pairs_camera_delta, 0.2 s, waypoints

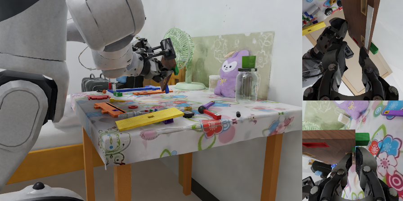R 65 -103 887, 76 8 65, 22 90 -37, 6. L -7 -188 951, 70 54 -47, 70 -63 32, 21. Camera 207, 0 -98 -20

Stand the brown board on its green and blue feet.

R: position x=-11 y=+9 z=+10 rotation rx=+7.5 ry=+2.2 rz=+21.2 grip=-6 | L: position x=+1 y=+0 z=+2 rotation rx=+0.3 ry=-0.4 rz=-0.2 grip=+1
